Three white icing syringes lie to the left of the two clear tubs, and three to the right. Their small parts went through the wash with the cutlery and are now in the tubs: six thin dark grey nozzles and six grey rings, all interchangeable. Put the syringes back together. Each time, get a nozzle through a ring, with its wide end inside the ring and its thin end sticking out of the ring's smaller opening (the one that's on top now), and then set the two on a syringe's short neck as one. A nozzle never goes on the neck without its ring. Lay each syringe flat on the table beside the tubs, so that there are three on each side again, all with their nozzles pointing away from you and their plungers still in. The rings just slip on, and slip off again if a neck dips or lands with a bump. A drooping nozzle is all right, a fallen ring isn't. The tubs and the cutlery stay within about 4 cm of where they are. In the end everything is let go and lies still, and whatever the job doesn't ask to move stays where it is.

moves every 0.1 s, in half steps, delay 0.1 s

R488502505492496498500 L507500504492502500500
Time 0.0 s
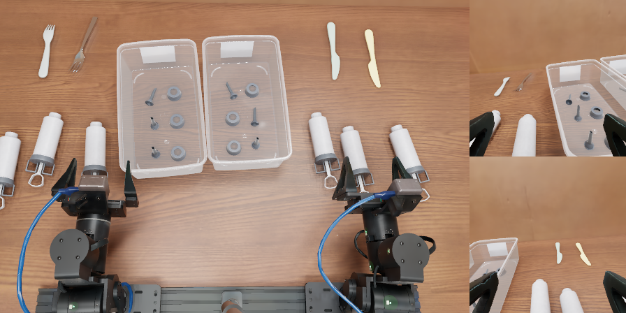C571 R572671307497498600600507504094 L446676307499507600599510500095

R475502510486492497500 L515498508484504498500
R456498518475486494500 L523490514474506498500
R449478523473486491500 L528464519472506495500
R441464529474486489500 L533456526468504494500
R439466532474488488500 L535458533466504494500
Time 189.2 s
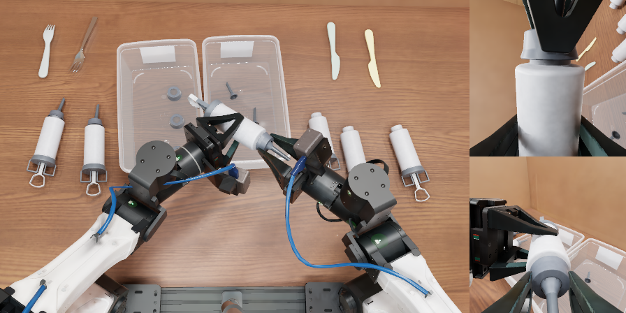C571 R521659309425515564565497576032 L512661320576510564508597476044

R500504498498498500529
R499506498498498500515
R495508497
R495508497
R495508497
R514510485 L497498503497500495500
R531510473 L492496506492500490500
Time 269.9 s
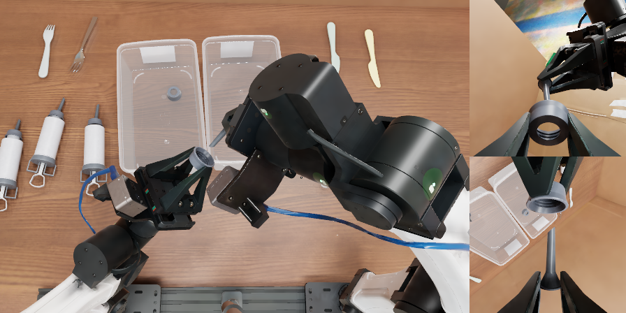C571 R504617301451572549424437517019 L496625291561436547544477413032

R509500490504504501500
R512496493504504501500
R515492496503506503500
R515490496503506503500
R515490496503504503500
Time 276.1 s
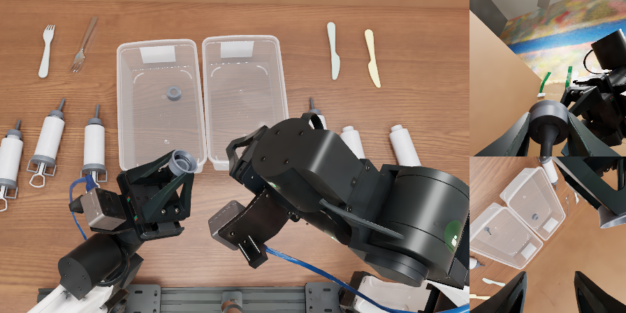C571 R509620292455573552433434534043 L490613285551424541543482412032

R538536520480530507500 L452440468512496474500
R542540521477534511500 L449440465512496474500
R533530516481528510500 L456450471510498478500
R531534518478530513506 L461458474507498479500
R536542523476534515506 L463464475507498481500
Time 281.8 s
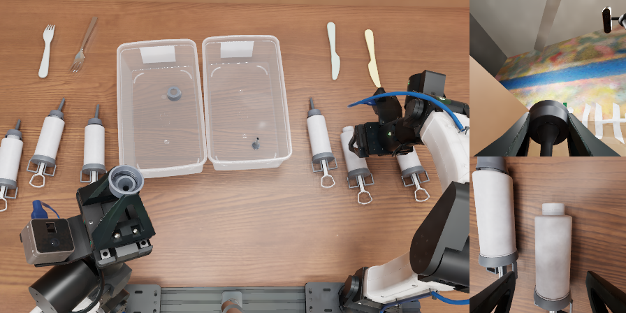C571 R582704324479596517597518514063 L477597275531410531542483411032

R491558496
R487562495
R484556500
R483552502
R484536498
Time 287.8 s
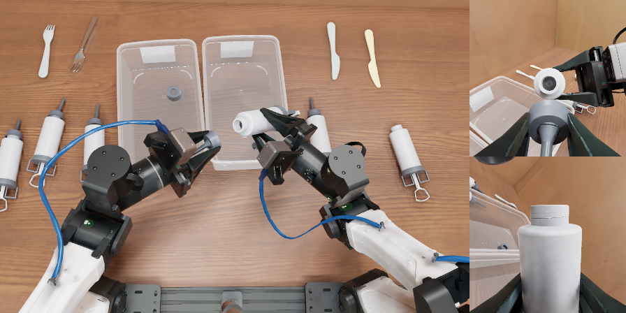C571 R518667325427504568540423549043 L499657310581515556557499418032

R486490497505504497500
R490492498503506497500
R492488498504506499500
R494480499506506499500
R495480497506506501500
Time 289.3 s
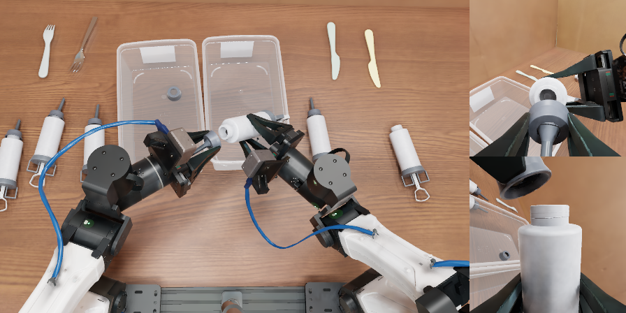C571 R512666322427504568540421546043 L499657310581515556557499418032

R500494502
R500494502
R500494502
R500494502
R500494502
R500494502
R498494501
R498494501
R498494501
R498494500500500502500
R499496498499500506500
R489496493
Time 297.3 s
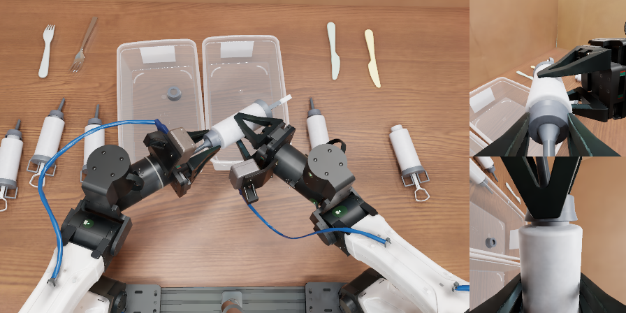C571 R508661320425511565507404525043 L499656310581515557557500418038

L500508498496502501517
L499516498
L499516498
L499514498
R505496503497500505500 L481514483
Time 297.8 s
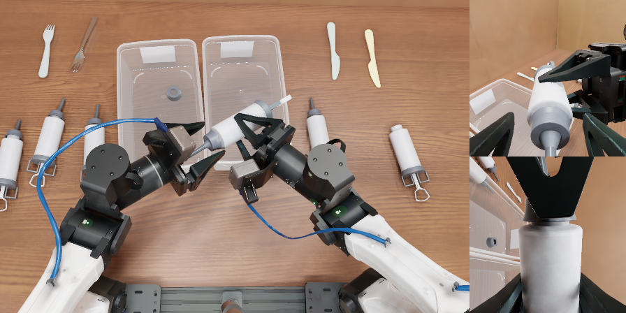C571 R508661320425512565507404526043 L499656310581515557558500418060

R509494506493500511500 L462512470
R514492510487500518500 L446510458500500500500
R516492512485498521500 L444518451496502499500
R514496510482496522500 L456530469486496499500
R513500507480494524500 L468534486478492497500
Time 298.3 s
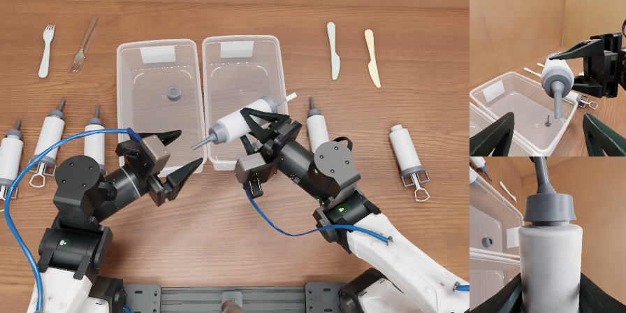C571 R511659322426508567514405528043 L489655306578516561562498421060

R513506507478494523500 L478538507470484497500
R513512507476494523500 L478538521464476495500
R518522509472498524500 L479530536463468493500
R526528511465500524500 L478520546463462493500
R538538511458506527500 L479516551463460493500
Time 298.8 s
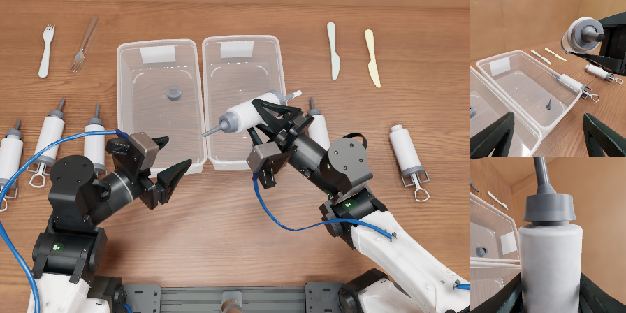C571 R515656325426502567529411535043 L484662308571527565570482431060

R549540512454510530500 L479516551463460493500
R555546509450516529500 L481518551462458495500
R562542507450520527500 L481518551462458495500
R565538505455524526500 L483516552465456493500
R568540508457526525500 L483518552466456494500
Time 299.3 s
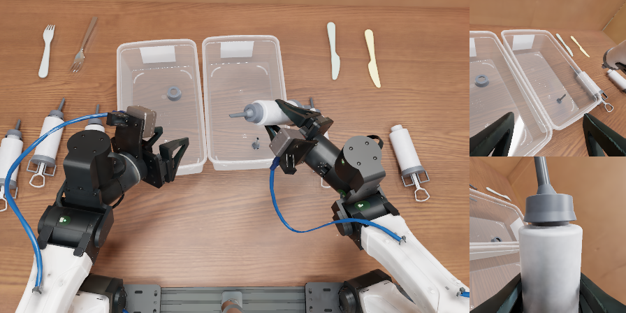C571 R526663327433511574546428552043 L481667317556544570583465457060

R568546508456528522500 L486520550466454494500
R572548509456532520500 L484522550466454494500
R572546507458534521500 L484522548466454494500
R572542507460536519500 L484522548466454494500
R572542507460536519500 L488520549468452494500
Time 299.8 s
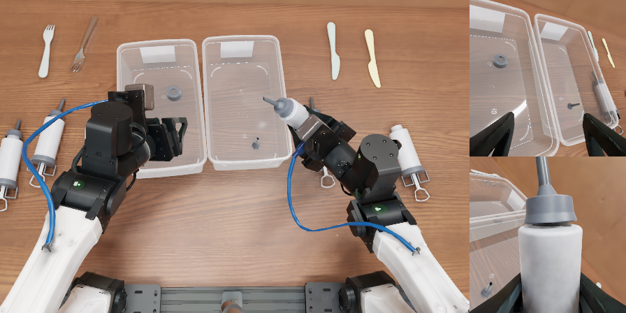C571 R540672328447527580564450559043 L479672326539561569589455488060

R570538507463536518500 L490522549470452495500
R570530509467536519500 L491524547472452495500
R569520513469536517500 L489526545472452495500
R568514515471536518500 L489526545472450495500
R566516516471536518500 L491526545472450495500
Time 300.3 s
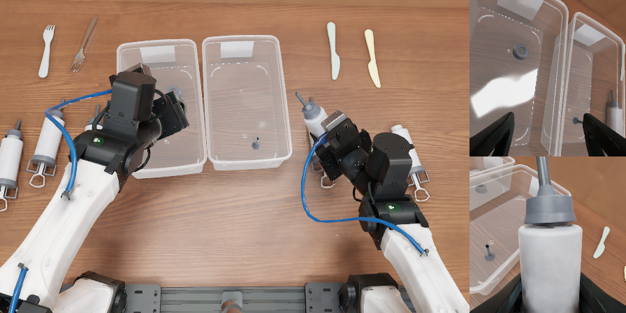C571 R555683327464548580580472553043 L477678334523575562586455523060

R565526514467536517500 L493528546474450496500
R563532511466536514500 L493530544476450496500
R559532510464536512500 L496532542476450498500
R557532510465536510500 L496532542476450498500
R557534512463534508500 L496534542478448499500
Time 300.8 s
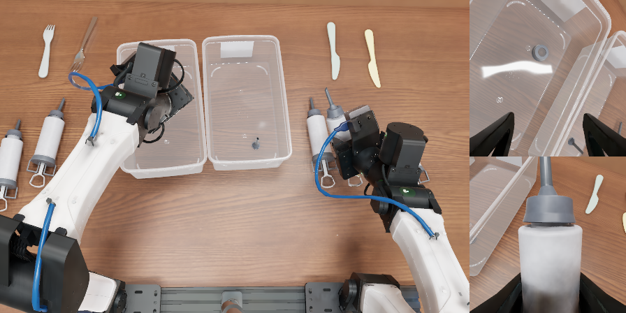C571 R567692326478566572592489538043 L475684343508587549574461556060

R557536512464534506500 L496536540480448497500
R553540511462532503500 L496538540480448497500
R550542508460530503500 L497540538480448499500
R546544507461526501500 L494542540480448499500
R541546508463524501500 L495542538480446499500
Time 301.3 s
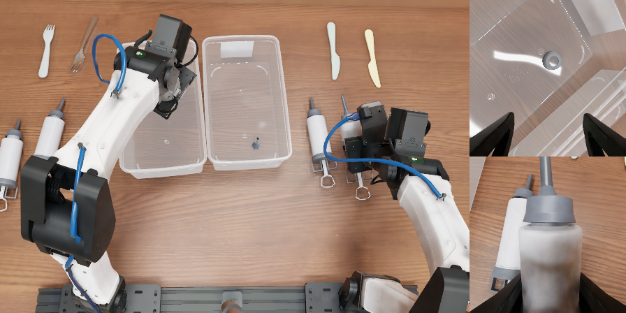C571 R576702324489585551598499522043 L475691350498594534552472581060

R531546510469518499500 L495544538482446500500
R522544510472514497500 L493546537484446500500
R515544508474510498500 L489550536484444500500
R508544508476508498500 L486552534483446502500
R504530507484504498500 L486542525489458502500
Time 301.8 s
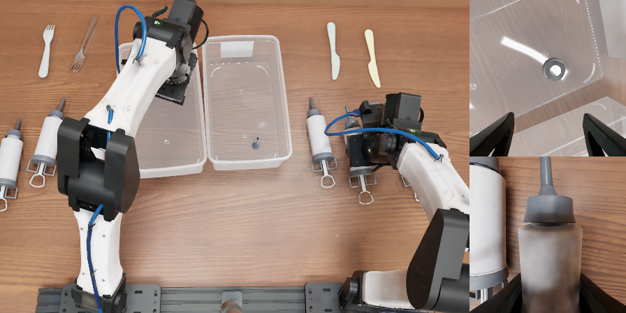C571 R580711324495595532599501513043 L476698357492598518525484596060

R502522507488504499500 L489538520491462502500
R501516506490504500500 L492534515489466502500
R500516508490502500500 L494536517491468502500
R497516505491502502500 L493538511491476502500
R497514505492502500500 L495536505491478502500
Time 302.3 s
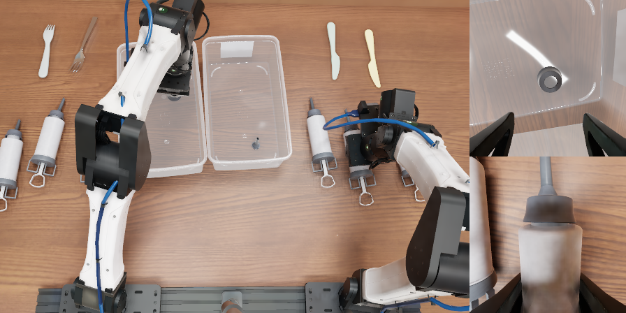C571 R582715324497597524599501512043 L475703362490599510504490599060

R497514505492502500500 L495532505491480502500
R496516507492502500500 L497532505492480500500
R497514505493502502500 L497532503494482501500
R497516505 L496528501493488502500
R497516505 L497522497495492503500
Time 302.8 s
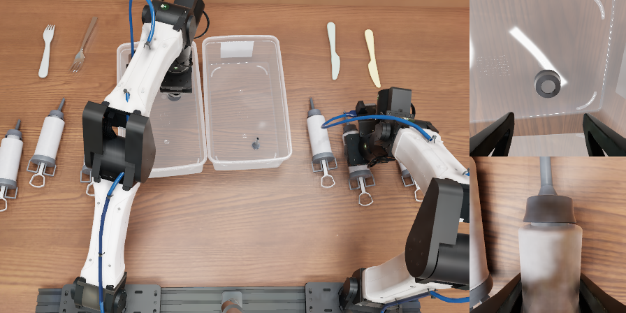C571 R582717324497598521599500512043 L475706363490599507494493600060

R497514505 L497520497495494503500
R497512505 L495522497495496503500
R497512505 L495520497495496503500
R497512505 L495518497
R497512505 L497512497
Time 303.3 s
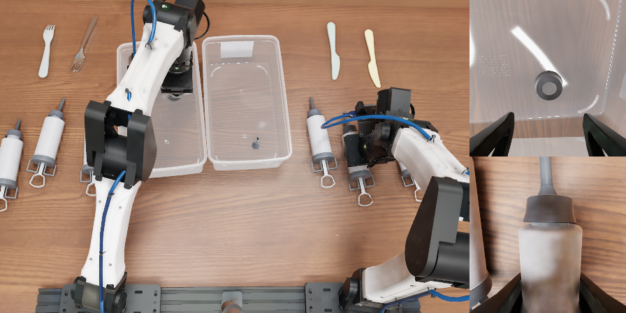C571 R582717324497598521599500512043 L475707363489599505492494600060

R497512505 L496504499
R497510505
R495508503
R496508499
R497506497
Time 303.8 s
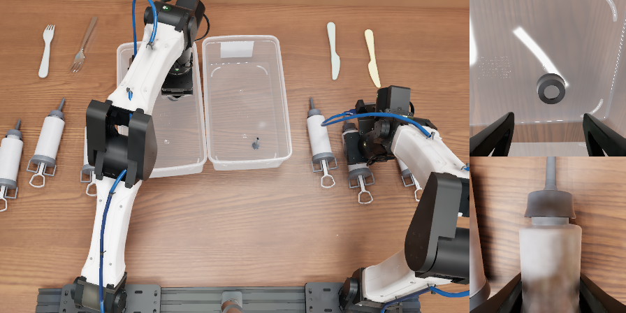C571 R582718325497598521599501511043 L475708363489599504491495600060

R497506495
R497508495
R497506495
R497506495
R497506495
R497506495
R497506495
R497502495
R497500495
R497500495498498500522
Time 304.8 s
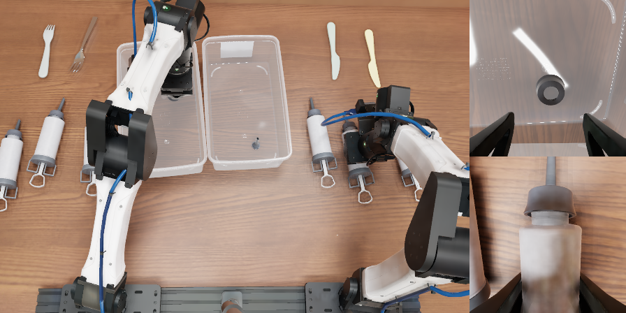C571 R582718325497598521599501510043 L474708363488599504491495599060

R497500495498498500522
R499496496498500500512
R500492498
R500492498
R500490500
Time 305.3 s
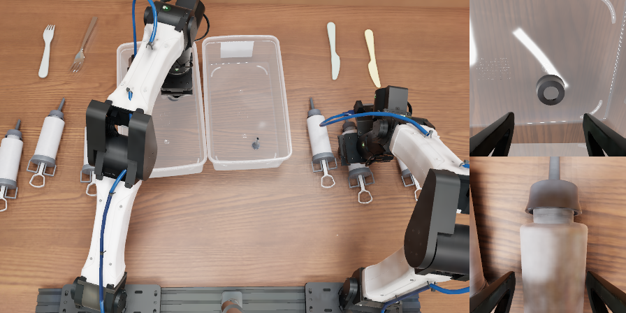C571 R581719324497598519599501511063 L474708363488599504491495599060

R501468496
R502444492
R503410495508500500500
R504384501515498499500
R485386504513494499495
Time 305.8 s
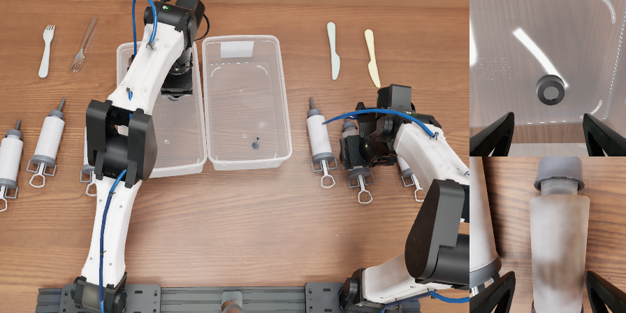C571 R581712320496599513599503511063 L474708363488599504491495599060

R464398506507490498495
R443422507500488498488
R432438510500488498488
R429446512499488498488
R454462510500494498492
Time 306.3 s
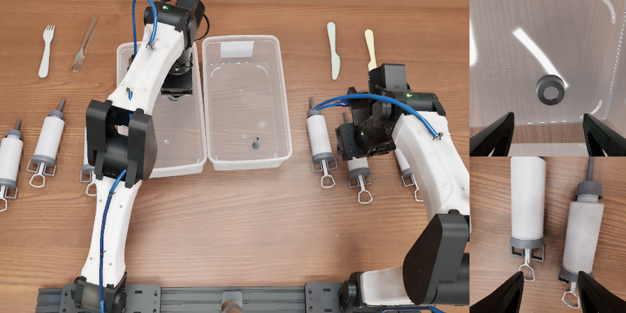C571 R570696319494599511598503520047 L474708363488599504491495599060

R454474511499496498488
R445482507493494496488
R426480509490490498488
R446484511494494499493
R448490512495494497488
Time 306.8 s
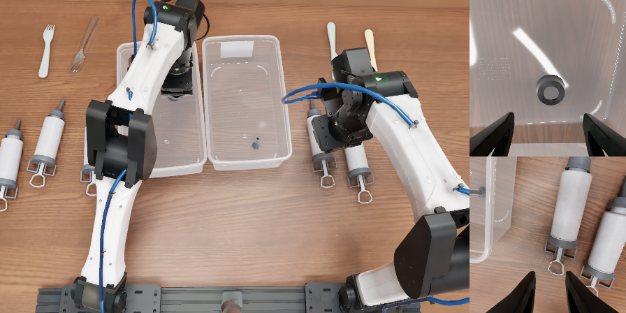C571 R556690320494600506596504528027 L474708363488599504491495599060

R438492510491492496488
R424492508489488495489
R444494509495492497494
R446504511493492496493
R440510510489490495494
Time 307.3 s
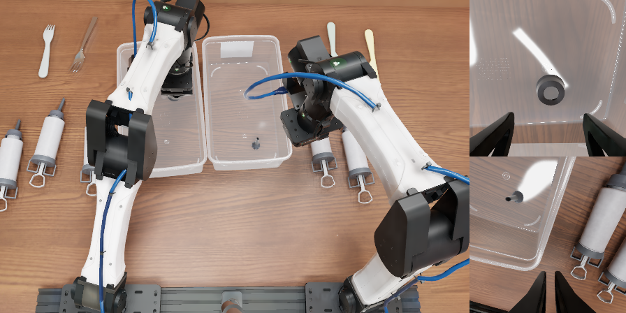C571 R543688321496600499593504536007 L474708363488599504491495599060

R436518511489490495500
R446532510487490495500
R461538509487492495500
R471540509489492495500
R476536506489492495500
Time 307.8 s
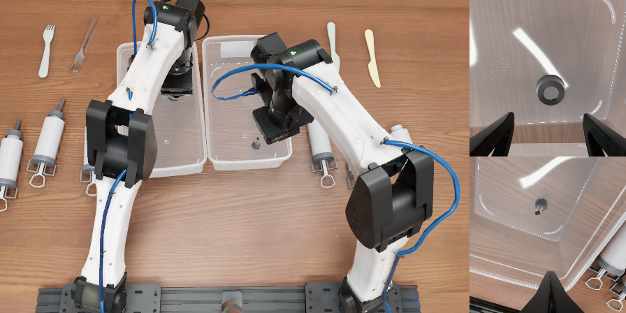C571 R531693323500599490590504543000 L474708363488599504491495599060

R485520504495494497500
R488518505497496497500
R491518504496496499500
R493522504495496497500
R493524502495494497500
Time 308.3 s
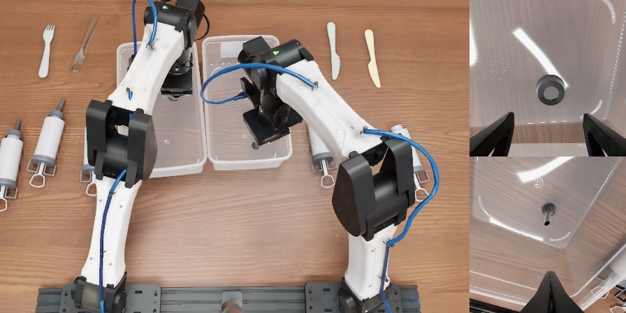C571 R529698323503599486589504546000 L474708363488599504491495599060

R493520504495494497500
R493518504494494499500
R493518504496494499500
R496516501496494499500
R498510501
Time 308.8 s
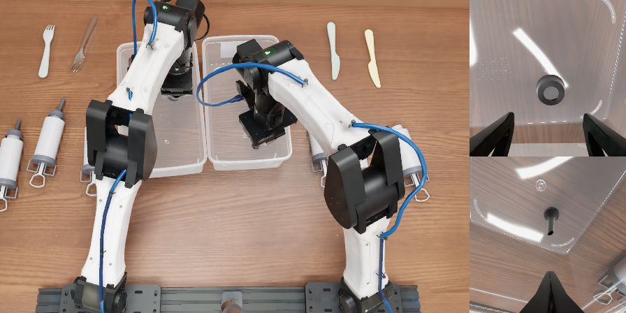C571 R527701323505598482589504546000 L474708363488599504491495599060

R498506501
R499504504
R499504504
R500504502
R500504500
hold
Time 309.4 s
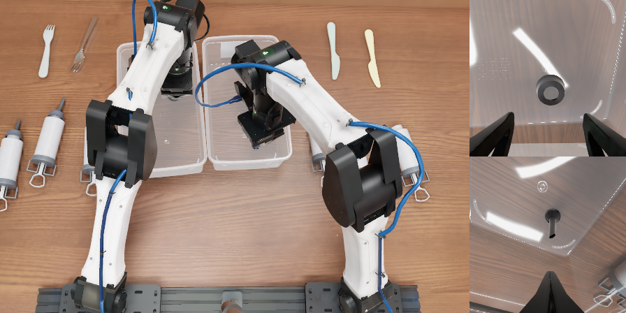C571 R527702324505598482588504548000 L474708363488599504491495599060

hold
hold
hold
R503518497499502498506
R506534493497502497506
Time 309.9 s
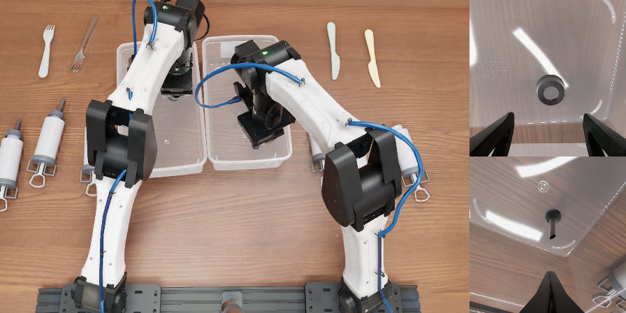C571 R527702324505598482587505549000 L474708363488599504491495599060

R507548489495502497506
R510556484491502494505
R510552486491502494505
R507542489493502496500
R503526497
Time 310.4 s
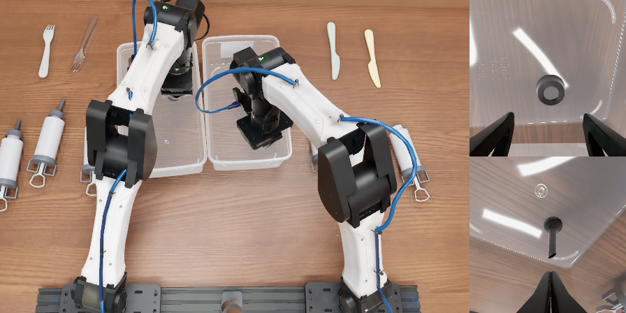C571 R527709324506598480587505549002 L474708363488599504491495599060

R500516502
R495508511500502500500
R488498522507502504500
R487494528509502504500
R484496531511502505500
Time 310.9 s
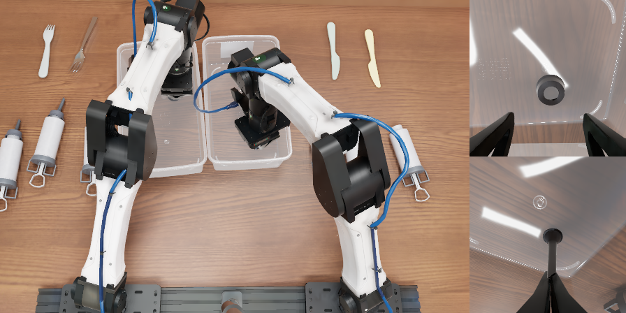C571 R526711326506598480587505549002 L474708363488599504491495599060

R483502535511502505500
R481508535511502505500
R481512535511502507500
R484514531511502507500
R485510527511502505500
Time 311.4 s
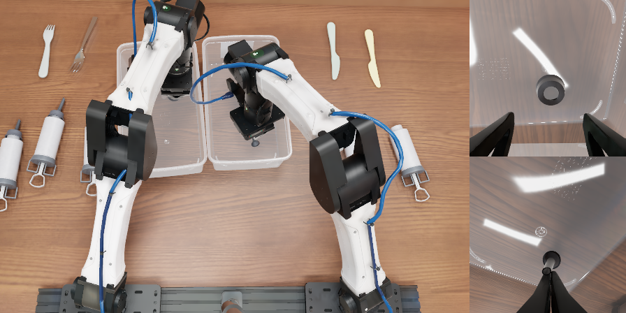C571 R523712332502599487587504549002 L474708363488599504491495599060

R488508524511502505500
R492500517509502504500
R496494509507502504500
R499490498508502500500
R499488494510502494500
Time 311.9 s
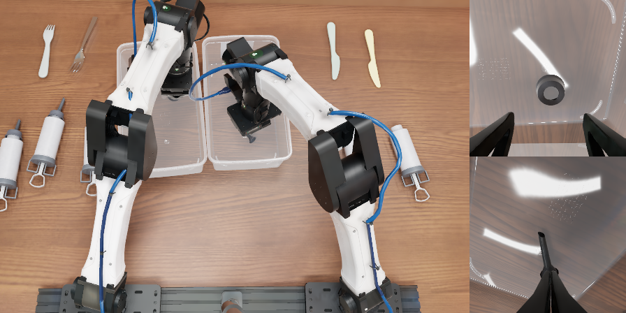C571 R520713336499600492587504549002 L474708363488599504491495599060

R504484484511502490500
R506476485513504487500
R510468486515506487500
R511462490517506488500
R512460493519506488500
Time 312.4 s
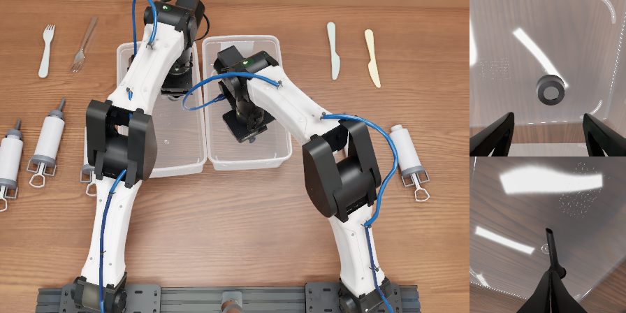C571 R520714333506600494586498552002 L474708363488599504491495599060

R512462493520508486500
R513464491518508486527
R513466491518508486527
R514468493514508491512
R515472496512508495500
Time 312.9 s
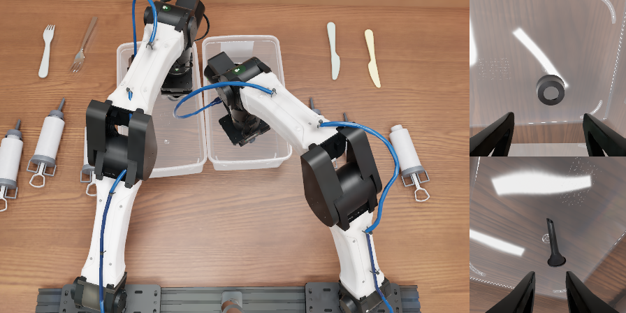C571 R520712331514599501585487552029 L474708363488599504491495599060

R515472499511506497500
R513474499509506498500
R511474497508506500500
R509474496508506500500
R506478499508506500500
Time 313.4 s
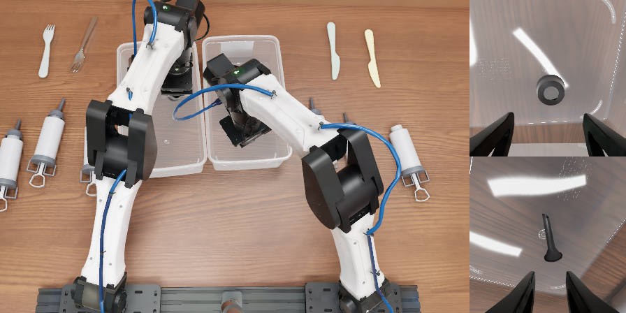C571 R521711331516599503585485550029 L474708363488599504491495599060

R503488503506504499500
hold
hold
hold
hold
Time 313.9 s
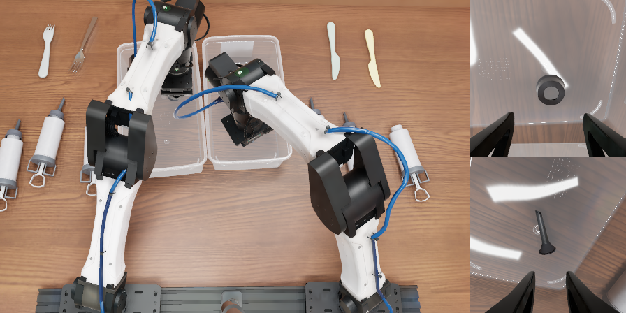C571 R522708331516598506586483548029 L474708363488599504491495599060

hold
R500510498495492503500 L496518499
R503518497491484504500 L491534496
R505526495488478507500 L488548491
R505530495484472508500 L486542490
R507536496484474508500 L490530498
R509540498486478509500 L492524498
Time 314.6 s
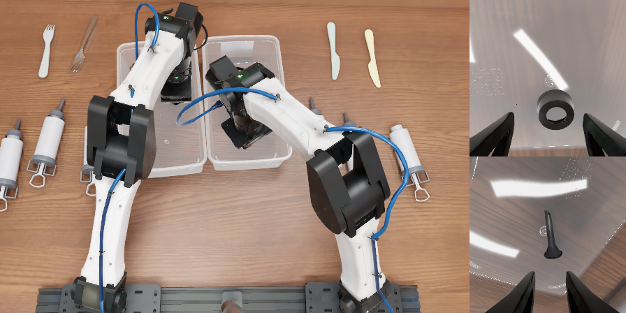C571 R521711330514599504582486556029 L473717362488599503490496599060

R507538496486484505500 L495514497
R508538494487490503500 L496506499
R505540495489494502500 L498502501
R509544496489496502500 L497502503
R510546494489496502500 L499502506
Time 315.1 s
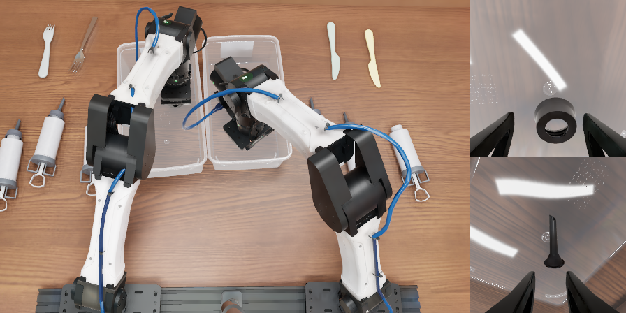C571 R521714331511599504578489562029 L473719362488599503490496599060

R512546495488496499500 L498502508
R509542498488498499500 L500502510
R505538503488498499500 L499504506
R505534503490498500500 L499506504
R503528505490498500500 L499508504
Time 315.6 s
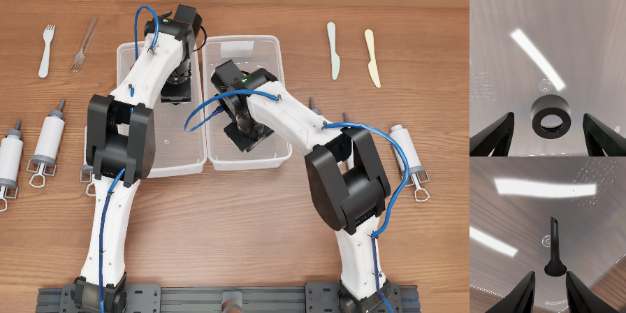C571 R522717331511599503578490562029 L473718363488599504490495599060

R503522505491498502500 L497508503
R501522506491498502500 L498508501
R503522505491498502500 L498504501
R502522507493498502500
R501518504494498501500
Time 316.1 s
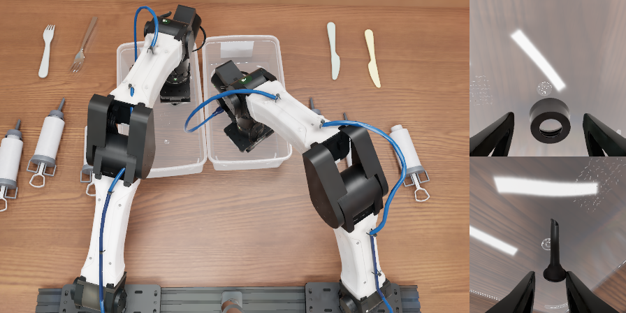C571 R522718331511599501577491563029 L473719363488599504491495599060

R499508504
R497502503
hold
hold
hold
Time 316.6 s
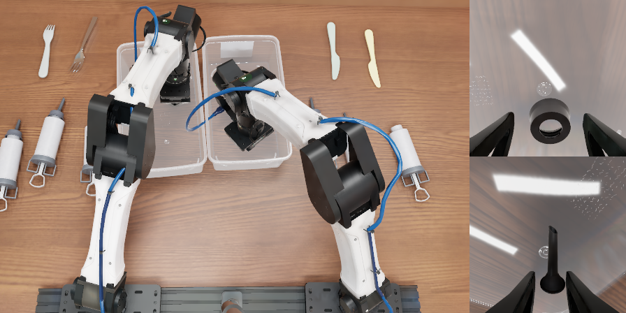C571 R522720332511599500577492564029 L472719363488599504491495599060

R500502498500502500494 L502502500500500500494
R500502498500502500494 L502502500500500500494
R502502499500502500488 L500502498500500500488
R503502497500502500488 L500500498500500500488
R503502497500502500493 L501502496498500500488
R503502497500500500494 L501502496500500500488
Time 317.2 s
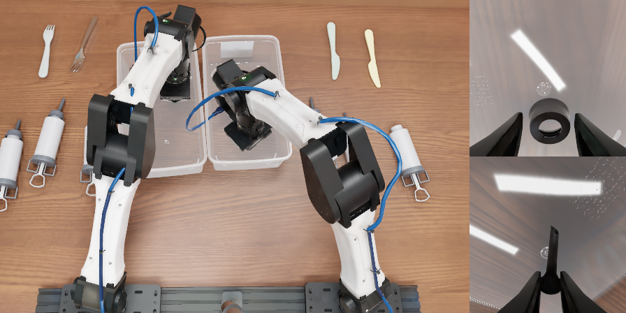C571 R522720332510600500577493564019 L473719363488599504491495599044

R503502497498500500494 L500500498500500500488
R503502497498500500504 L500500498500500500488
L501500496498500500488
L501500496498500500489
L500500498500500500494
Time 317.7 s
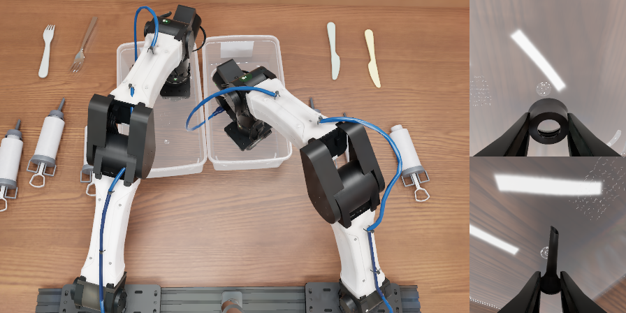C571 R522720332510600499577493563019 L473719364488599504491495599032

L500500500500500500494
R500478498 L503476495498500500494
R497454497 L505452495500500500504
R491416502504498499500 L511414498506502499500
R479384518513494505500 L517384508515506499500
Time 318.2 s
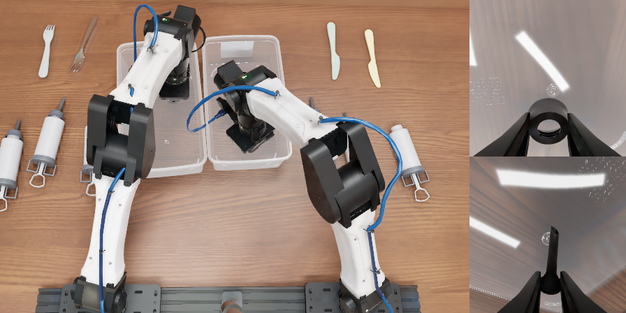C571 R524718329513599494577494564019 L472718361487599500491499600032

R483356520521480505500 L519362505527516500500
R489334520528466505500 L521342507543526502500
R497328522534454504500 L520340495549534504500
R501336523534446502500 L515356487550536508500
R506350516533442500500 L508384477545536511500
